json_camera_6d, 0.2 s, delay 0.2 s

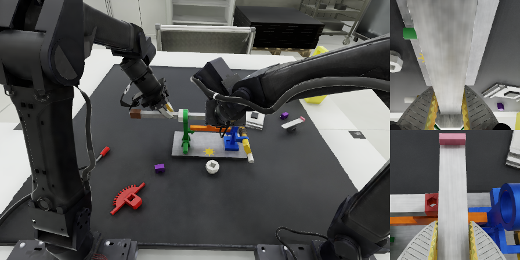R 78 -40 607, 1 5 100, 100 4 -1, 20. L -78 -53 642, 49 66 57, 0 -66 75, 16. Camera 522, 4 -76 -65
{"right": {"position": [0.078, -0.040, 0.607], "rotation": [0.042, -0.998, 0.050, 0.999, 0.041, -0.010], "gripper": 0.020}, "left": {"position": [-0.078, -0.053, 0.642], "rotation": [-0.871, 0.369, 0.326, 0.004, -0.656, 0.755], "gripper": 0.016}}

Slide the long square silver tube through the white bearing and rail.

{"right": {"position": [0.079, -0.043, 0.612], "rotation": [0.042, -0.998, 0.050, 0.999, 0.042, -0.006], "gripper": 0.035}, "left": {"position": [-0.077, -0.053, 0.642], "rotation": [-0.871, 0.371, 0.323, 0.001, -0.654, 0.756], "gripper": 0.000}}
